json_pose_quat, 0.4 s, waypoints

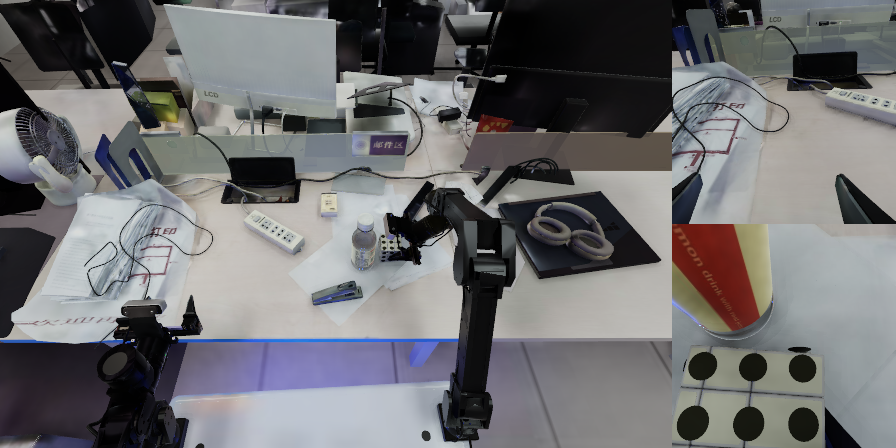R 424 -225 26, 1 68 -73, 100 -3 -2, 58. L 245 311 132, 99 4 -15, 2 -100 -8, 88. Camera -79 -62 794, 62 -1 -79, -5 -100 -2
{"right": {"position": [0.424, -0.225, 0.026], "rotation": [0.261, -0.670, -0.646, -0.258], "gripper": 0.058}, "left": {"position": [0.245, 0.311, 0.132], "rotation": [0.038, -0.758, 0.017, -0.650], "gripper": 0.088}}

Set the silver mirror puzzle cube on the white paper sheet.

{"right": {"position": [0.424, -0.228, 0.036], "rotation": [0.261, -0.670, -0.644, -0.260], "gripper": 0.017}}
